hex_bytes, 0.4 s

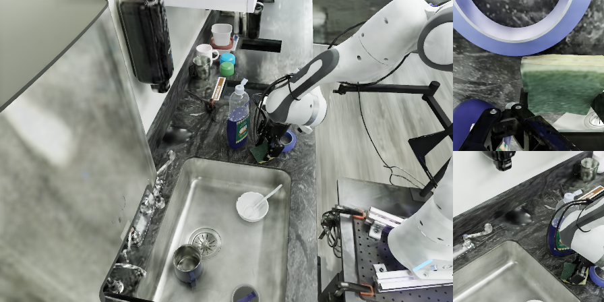R 132 821 730, -33 94 -10, 32 1 -95, 70. Camera 992, 0 74 67, 100 0 0

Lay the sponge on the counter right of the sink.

7FC801807800800800A78
